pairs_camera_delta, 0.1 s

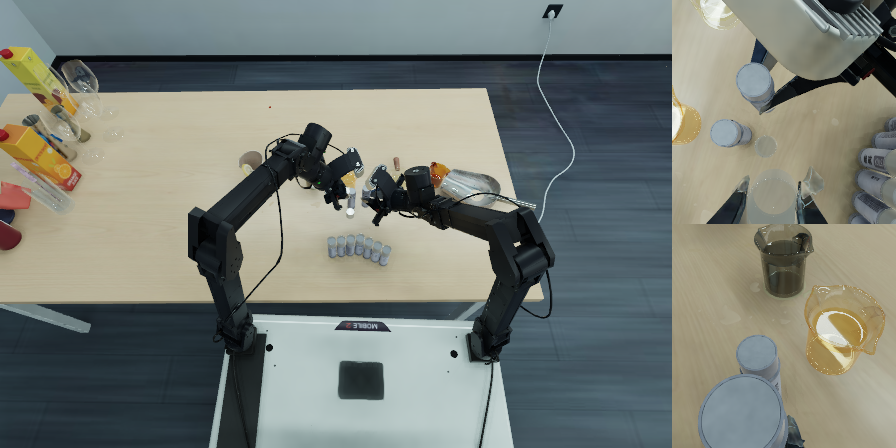R 89 -76 1024, -73 -13 67, 51 -76 41, 23. L 22 -84 943, 55 27 79, 27 84 -48, 25. Camera 957, -1 -47 -88

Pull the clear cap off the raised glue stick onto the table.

R: position x=+11 y=-11 z=+16 rotation rx=+0.6 ry=+3.9 rz=+7.5 grip=-23 | L: position x=-6 y=-2 z=+4 rotation rx=+0.9 ry=-4.3 rz=-9.1 grip=-25
